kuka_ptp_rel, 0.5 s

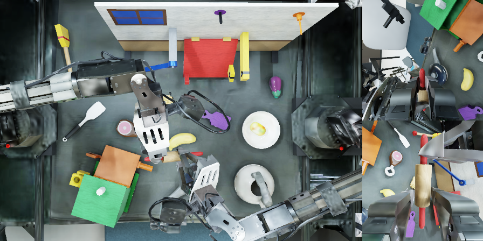R joints 29 9 4 -54 72 42, -69 -11 241, 59 53 -62, 77 -13 62, 24. L joints 13 12 -5 -48 87 -2, -71 47 262, -73 -12 -67, 63 26 -73, 9. Camera 1 2 868, 2 -2 -100, 1 -100 2

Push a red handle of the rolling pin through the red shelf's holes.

R: PTP_REL {A1 -0.09, A2 -0.15, A3 0.15, A4 0.01, A5 -0.18, A6 -0.16}
R: GRIP(0.0)
L: PTP_REL {A1 0.00, A2 0.00, A3 0.00, A4 -0.17, A5 -0.21, A6 0.00}
L: GRIP(28.6)
